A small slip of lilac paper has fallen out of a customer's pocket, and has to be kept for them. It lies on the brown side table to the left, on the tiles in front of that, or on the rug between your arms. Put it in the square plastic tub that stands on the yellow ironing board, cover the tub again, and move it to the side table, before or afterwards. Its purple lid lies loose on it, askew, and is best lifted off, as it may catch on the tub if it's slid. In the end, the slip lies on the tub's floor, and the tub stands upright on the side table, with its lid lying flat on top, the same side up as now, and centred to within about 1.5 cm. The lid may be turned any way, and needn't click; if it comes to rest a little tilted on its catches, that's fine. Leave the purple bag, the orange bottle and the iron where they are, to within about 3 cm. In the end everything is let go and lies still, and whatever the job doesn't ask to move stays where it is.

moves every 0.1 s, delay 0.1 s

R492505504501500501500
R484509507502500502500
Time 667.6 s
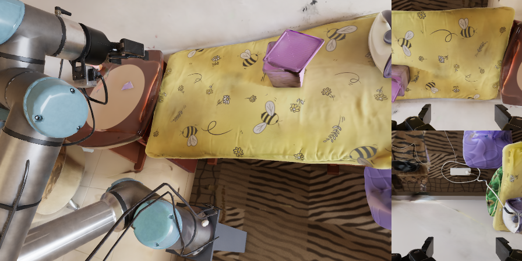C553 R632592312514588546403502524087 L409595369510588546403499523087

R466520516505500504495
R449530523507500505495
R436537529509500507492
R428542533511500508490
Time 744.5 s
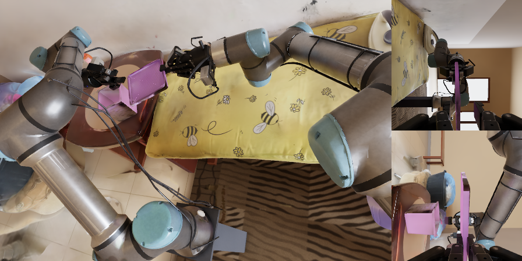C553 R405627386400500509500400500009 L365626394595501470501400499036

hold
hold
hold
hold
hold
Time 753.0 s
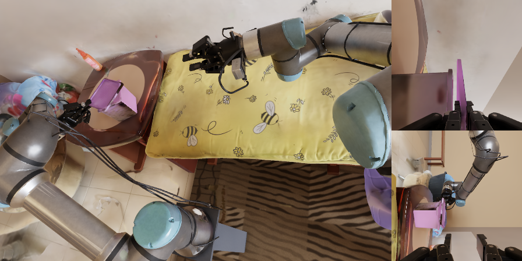C553 R428627384400500509500400500040 L305649399589500546499400501010

L501506500
L501504500
L500503500
L500501500500499500525
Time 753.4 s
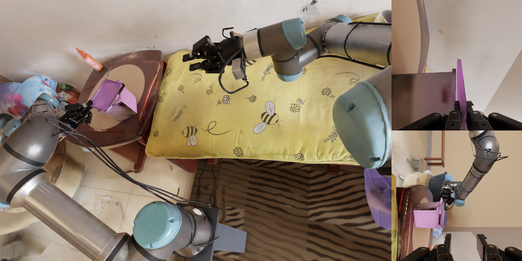C553 R428627384400500509500400500040 L305651399589500546500400501010

L500501501500499500525
L500500501500499500525
L500499500501500500525
L500498500501500500520
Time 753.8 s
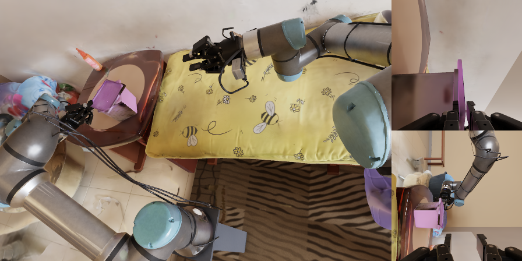C553 R428627384400500509500400500040 L305652400588500547499400501022

L500498500
hold
hold
hold
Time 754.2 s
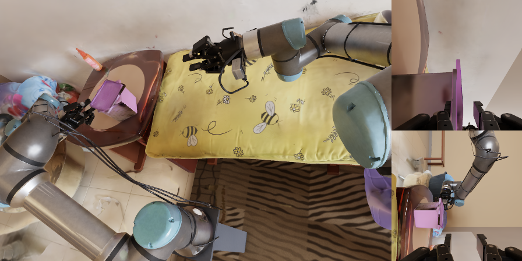C553 R428627384400500509500400500040 L305651400588500547500400500034

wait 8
L497500498
L493500496
L484499491
L476499487
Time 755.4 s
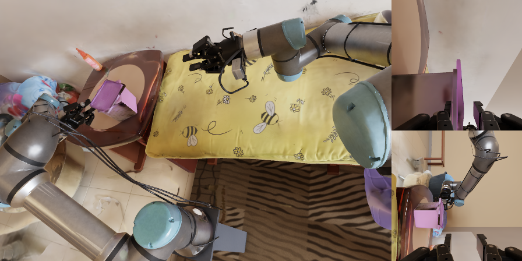C553 R428627384400500509500400500040 L305651399588500547499400500034

L469495484
L464492481
L466480482
L470470484
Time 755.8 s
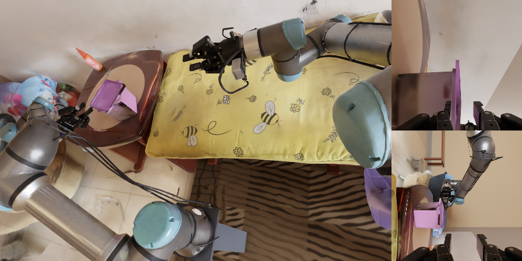C553 R428627384400500509500400500040 L298651396588500547499400500034

L477468488
L483469491
L489478494
L494486496
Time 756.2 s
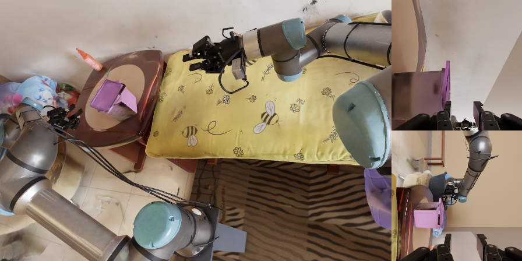C553 R428627384400500509500400500040 L292644393588500547499400500034

L497492498
L498496499
L499498499
L499498499
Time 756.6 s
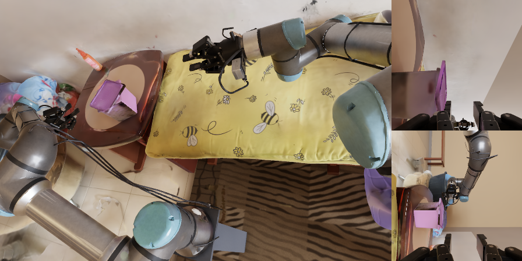C553 R428627384400500509500400500040 L291641392588500547499400500034

hold
hold
hold
hold
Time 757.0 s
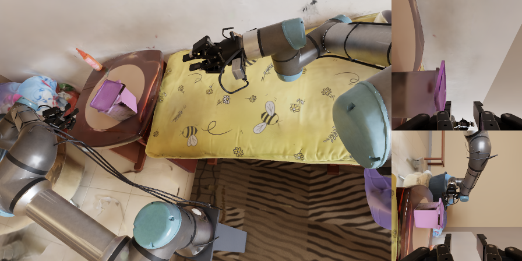C553 R428627384400500509500400500040 L291641392588500547499400500034

hold
hold
hold
hold
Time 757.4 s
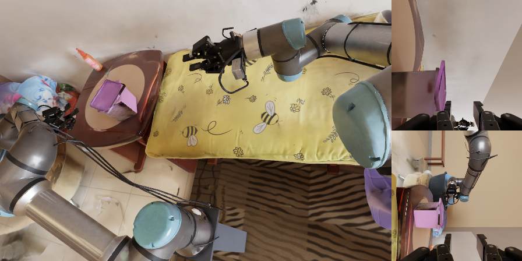C553 R428627384400500509500400500040 L291641392588500547499400500034

hold
hold
hold
hold
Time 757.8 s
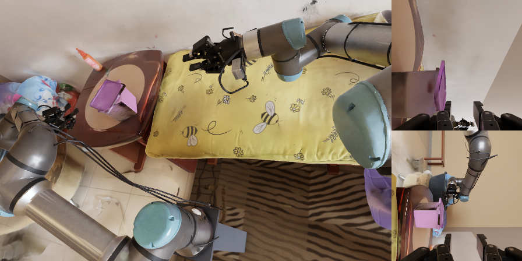C553 R428627384400500509500400500040 L291641392588500547499400500034

done
